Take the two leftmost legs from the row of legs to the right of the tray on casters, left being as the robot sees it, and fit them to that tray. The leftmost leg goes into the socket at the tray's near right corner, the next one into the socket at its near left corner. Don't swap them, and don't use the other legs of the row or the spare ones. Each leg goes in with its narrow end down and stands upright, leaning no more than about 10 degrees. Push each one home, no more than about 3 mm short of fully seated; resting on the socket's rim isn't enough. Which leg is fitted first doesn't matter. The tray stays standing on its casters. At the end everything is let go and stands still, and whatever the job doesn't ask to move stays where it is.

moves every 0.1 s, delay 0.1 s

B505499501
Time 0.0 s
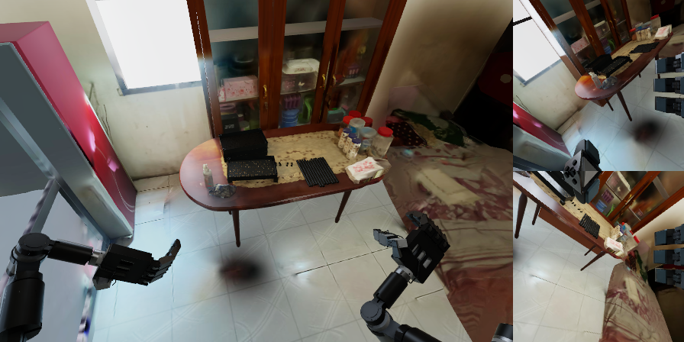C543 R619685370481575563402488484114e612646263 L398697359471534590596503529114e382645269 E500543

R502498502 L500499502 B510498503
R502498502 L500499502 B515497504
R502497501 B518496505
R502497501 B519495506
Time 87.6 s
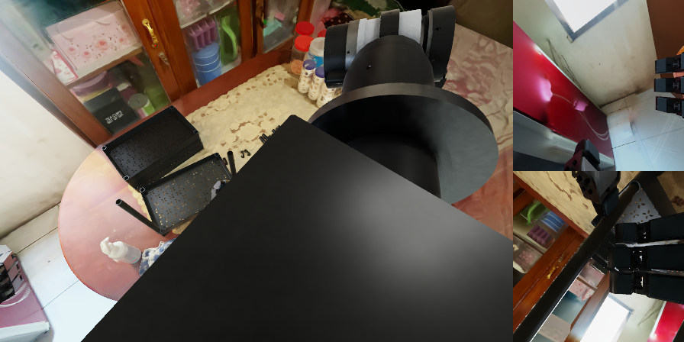C563 R483689336459501591591501541011e602623347 L315673249406533507512514598114e385632185 E448562

hold
R500501500
R500502499
R500503500
R500503500
R500502500
R500502500
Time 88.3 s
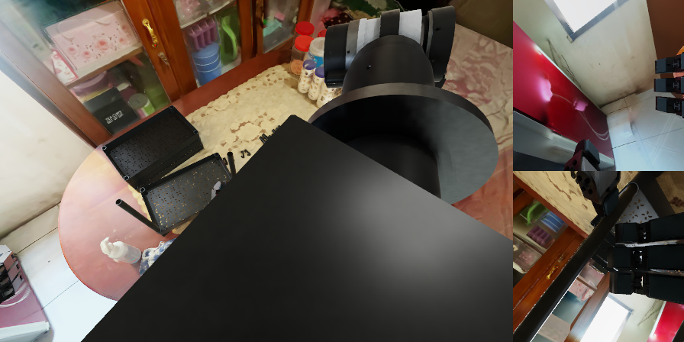C563 R483689336459501591591501541011e601623348 L315673249406533507512514598114e385632185 E448562

R500503500
R500503500
hold
hold
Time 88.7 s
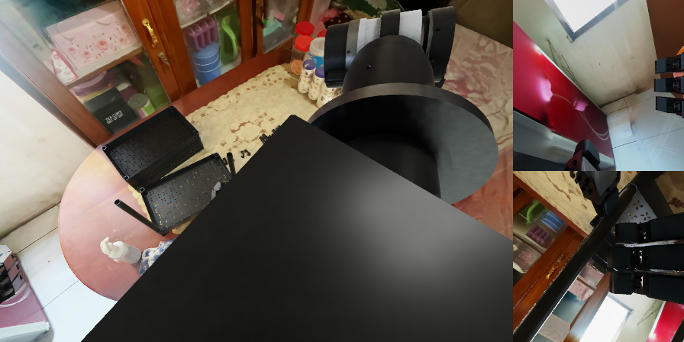C563 R483690336459501591591501541011e601623348 L315673249406533507512514598114e385632185 E448562

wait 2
R501502500
R500503501
R500504501
R500503500
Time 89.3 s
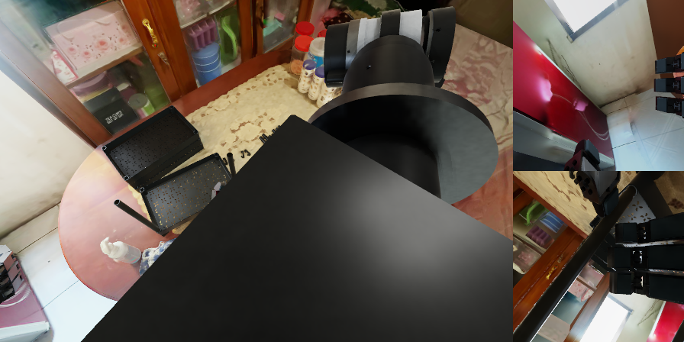C563 R483691336459501591591501541011e601623348 L315673249406533507512514598114e385632185 E448562

R500503499
R500503500
R501503500
R500503500
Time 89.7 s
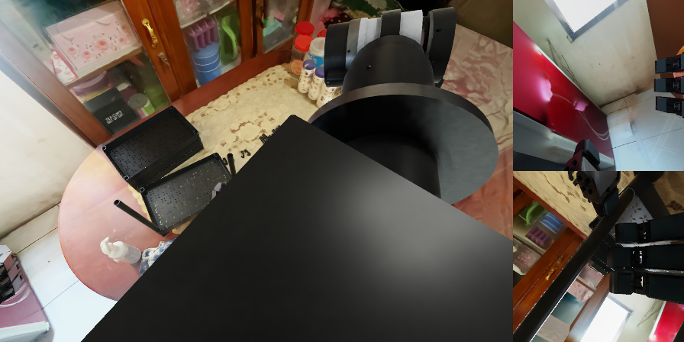C563 R483692336459501591591501541011e601623348 L315673249406533507512514598114e385632185 E448562

R500503500
R500503500
R500503500
R500503500
